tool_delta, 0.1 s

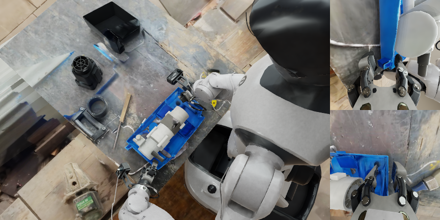R 74 1228 451, -38 90 22, 66 10 75, 38. L -61 1240 130, 24 68 69, 45 -71 54, 51. Camera 1278, -1 96 29, 100 1 0

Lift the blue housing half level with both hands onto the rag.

R502499496500500500505 L500501496500500500504
